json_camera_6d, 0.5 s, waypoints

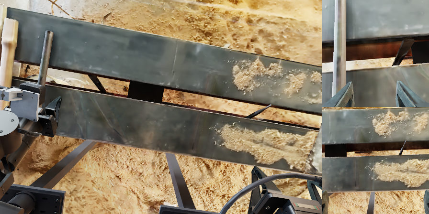R 206 120 353, 3 -52 85, 98 19 8, 98. L -287 -20 544, 10 -67 74, 97 22 7, 46. Camera 637, 5 8 -100
{"right": {"position": [0.206, 0.120, 0.353], "rotation": [0.200, -0.833, -0.517, 0.979, 0.187, 0.078], "gripper": 0.098}, "left": {"position": [-0.287, -0.020, 0.544], "rotation": [0.214, -0.708, -0.673, 0.972, 0.223, 0.075], "gripper": 0.046}}

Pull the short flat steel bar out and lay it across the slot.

{"right": {"position": [0.206, 0.120, 0.353], "rotation": [0.200, -0.833, -0.517, 0.979, 0.187, 0.078], "gripper": 0.098}, "left": {"position": [-0.217, -0.056, 0.571], "rotation": [0.187, -0.893, -0.410, 0.982, 0.172, 0.073], "gripper": 0.051}}
